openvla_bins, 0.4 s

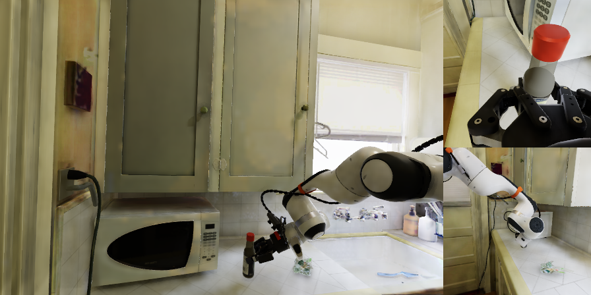R 105 438 855, -90 44 0, -2 -3 100, 48. Camera 529, 5 -100 0

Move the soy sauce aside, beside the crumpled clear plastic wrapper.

128 128 128 128 128 128 21
